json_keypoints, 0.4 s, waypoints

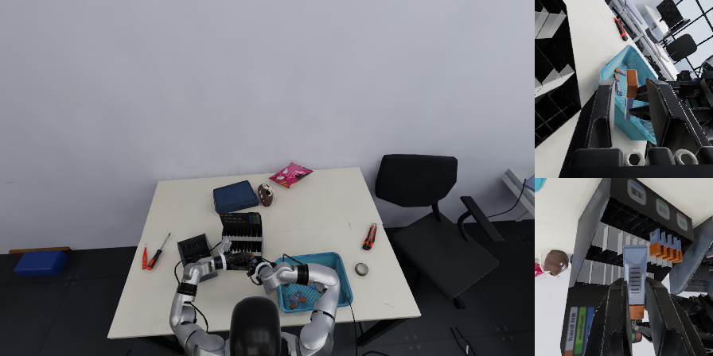R 301 14 145, 62 31 -72, -50 87 -5, 15. L 328 43 164, 25 -95 -20, -61 -31 73, 25. Camera -92 -32 1077, 67 -2 -75, -7 -100 -3
{"right": {"points": [226.2, -23.5, 231.4, 309.3, -1.1, 146.0, 291.9, 29.2, 144.1]}, "left": {"points": [297.4, 156.6, 187.5, 314.1, 35.8, 180.4, 341.6, 50.0, 147.8]}}

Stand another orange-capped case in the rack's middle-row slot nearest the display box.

{"right": {"points": [226.0, -23.3, 231.4, 305.5, 5.8, 145.7, 295.5, 23.1, 144.7]}, "left": {"points": [298.4, 150.8, 185.2, 321.9, 33.8, 169.0, 334.2, 40.0, 154.4]}}
